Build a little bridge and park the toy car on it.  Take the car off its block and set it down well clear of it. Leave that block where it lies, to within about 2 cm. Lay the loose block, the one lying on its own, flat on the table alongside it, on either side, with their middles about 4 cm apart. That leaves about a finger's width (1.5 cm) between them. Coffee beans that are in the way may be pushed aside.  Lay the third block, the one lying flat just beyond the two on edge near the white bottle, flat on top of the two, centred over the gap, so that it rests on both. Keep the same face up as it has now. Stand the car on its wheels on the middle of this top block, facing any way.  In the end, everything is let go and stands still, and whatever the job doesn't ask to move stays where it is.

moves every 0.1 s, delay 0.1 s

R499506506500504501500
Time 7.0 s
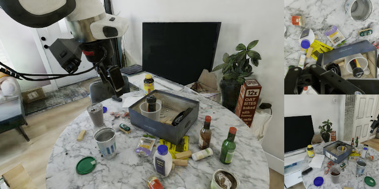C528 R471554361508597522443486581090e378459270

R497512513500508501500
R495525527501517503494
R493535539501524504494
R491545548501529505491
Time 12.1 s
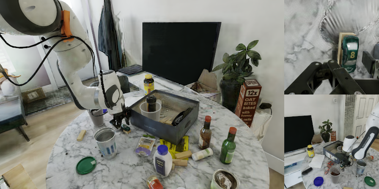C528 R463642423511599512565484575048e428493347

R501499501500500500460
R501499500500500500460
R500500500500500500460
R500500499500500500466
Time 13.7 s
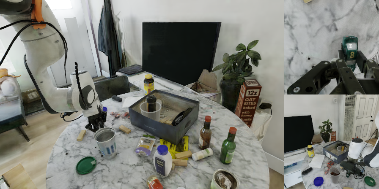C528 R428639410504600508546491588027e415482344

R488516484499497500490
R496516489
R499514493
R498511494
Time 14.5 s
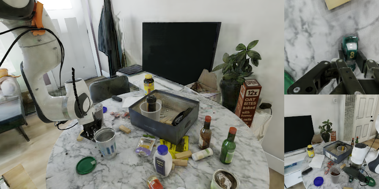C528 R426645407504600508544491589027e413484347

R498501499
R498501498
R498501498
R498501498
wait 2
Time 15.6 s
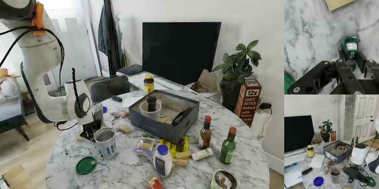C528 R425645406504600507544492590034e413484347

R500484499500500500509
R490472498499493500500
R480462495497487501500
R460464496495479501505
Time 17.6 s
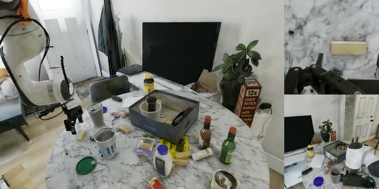C528 R402634414500600501504499600089e408479343

hold
hold
hold
hold
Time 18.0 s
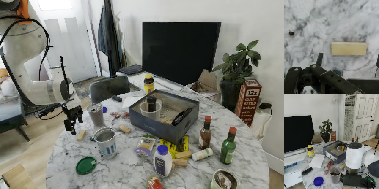C528 R402634414500600500504500600089e408479343

hold
R501506502
R502512504
R503522506
R504531508
R505534508
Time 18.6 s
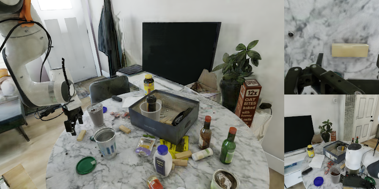C528 R402637414499600499505501600089e409481345

R503534508
R503528508
R502521508502498498500
R503512508502498498500
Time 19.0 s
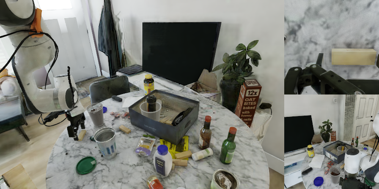C528 R402647414498600498506502600089e410487350

R503506507502498498500
R504502506503498498500
R504501505503498498500
R504501504503498498500
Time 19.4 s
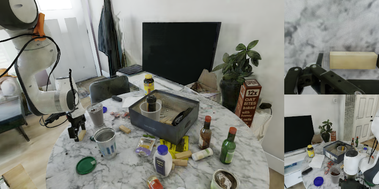C528 R402648415498600498505502600089e409489352

R504501504502498498500
R503501503502499498460
R501501502501500499460
R500501501501501499460
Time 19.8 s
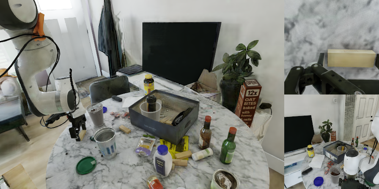C528 R403648416499600500503500600081e409489352

R499501500500501499460
R500501500500501500460
R500501500500501500460
R500501500500501500460
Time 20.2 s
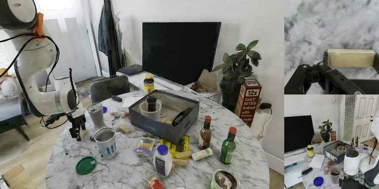C528 R403648416500600500503500600074e408489352

R500501500
R499501500
R499501500
hold
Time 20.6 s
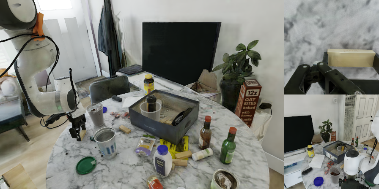C528 R403648416500600500504500600074e408489352

R499501499
R499500499
R500491499
R500482498
R505465489500492500490
R510448481500484500490
R523436473499476500490
R536429467498472500490
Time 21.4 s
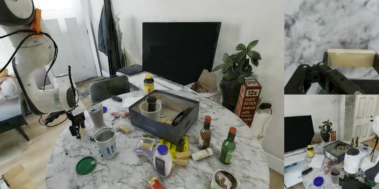C528 R404641416499600502493498600074e410484347

R548436470498470499490
R554447475498469499490
R556463483498467499490
R555476491497466500490
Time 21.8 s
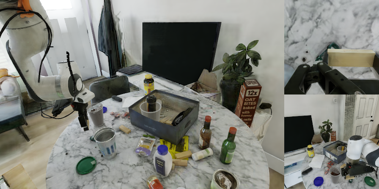C528 R420626413501600503464498593074e416475336

R557489497497465501490
R559496504497464501490
R560511509497472502490
R560525511497480502490
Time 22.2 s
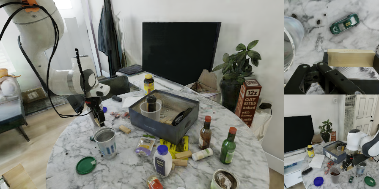C528 R436624412502600502439499579074e422475332

R552541511498486502490
R547552509498490502490
R533551508498492502490
R523546509499494502490
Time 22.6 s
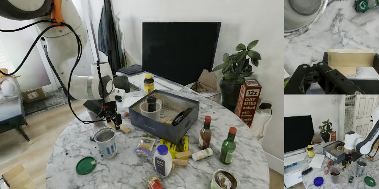C528 R453637413501600500429501571074e432486337

R513533509500495501490
R508521508501496500490
R506510507501497500490
R505504506501497499490
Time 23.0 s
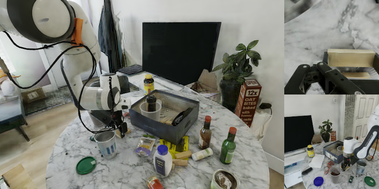C528 R455648414499600500428499569074e437494341

R505500505
R504500503
R504500503
R504500502
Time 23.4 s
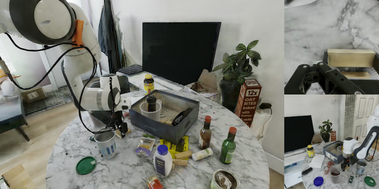C528 R455648415500600500428500569074e437495342

R504500502
R504500502
R503500502
R503500501
hold
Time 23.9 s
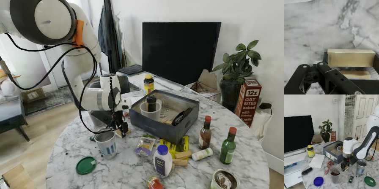C528 R456648415500600501427500568074e437495342

hold
hold
hold
hold
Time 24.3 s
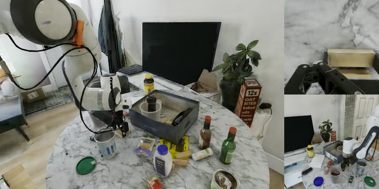C528 R456648416500600501426500567074e437495342

R500499499499500501516
R500499499499500501516
R500490499499500501516
R499479499499501501509
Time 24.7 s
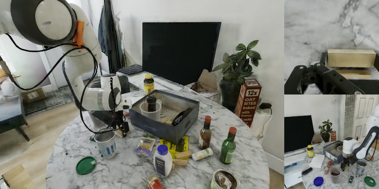C528 R456648415500600501426500567085e437495342

R508463494500506502492
R516449487500511503492
R535446473500515504486
R548449459500517504492
